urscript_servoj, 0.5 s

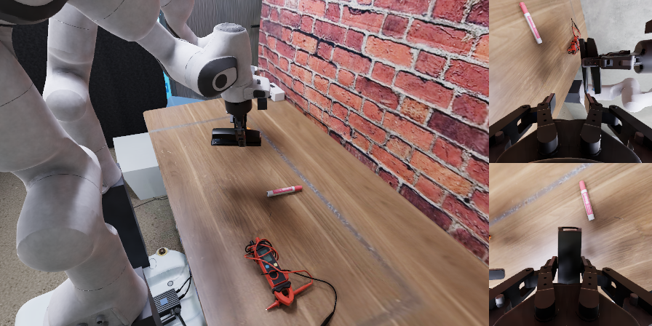R joints -6 -9 34 -143 11 145 1, 441 -12 205, 14 11 -98, -44 -88 -16, 36. L joints -1 23 11 -111 -47 82 21, 469 135 207, -45 -77 -45, -35 -31 88, 47. Camera 120 -705 688, 34 72 -61, 90 -43 0
servoj([-0.1000, -0.1492, 0.5915, -2.4893, 0.1999, 2.5341, 0.0237]) # right
rq_move(148) # right
servoj([-0.0177, 0.3941, 0.1878, -1.9430, -0.8204, 1.4365, 0.3712]) # left
rq_move(115) # left

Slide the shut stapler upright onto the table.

servoj([-0.0930, 0.2024, 0.6010, -2.2687, -0.1411, 2.5255, 0.0691]) # right
rq_move(255) # right
servoj([-0.0712, 0.3362, 0.2105, -1.9292, -0.5760, 1.6785, 0.4075]) # left
rq_move(114) # left
